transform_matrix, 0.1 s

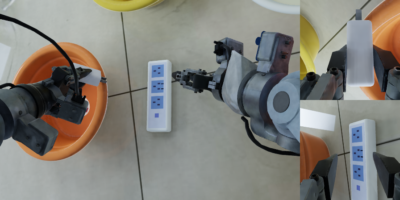R 455 -29 115, 30 74 -60, 4 -64 -77, 42. L 448 178 166, 48 -3 -88, -72 56 -42, 26. Camera 301 -201 716, 16 37 -92, 7 -93 -37
right matrix: 0.954 0.044 0.296 0.455 -0.201 -0.637 0.744 -0.029 0.221 -0.769 -0.600 0.115; gripper: 0.042
left matrix: -0.503 -0.719 0.480 0.448 -0.829 0.558 -0.034 0.178 -0.243 -0.415 -0.877 0.166; gripper: 0.026

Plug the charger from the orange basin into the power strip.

right matrix: 0.954 0.043 0.295 0.454 -0.201 -0.638 0.744 -0.029 0.221 -0.769 -0.600 0.114
left matrix: -0.603 -0.565 0.563 0.443 -0.676 0.737 0.016 0.141 -0.424 -0.372 -0.826 0.164; gripper: 0.000
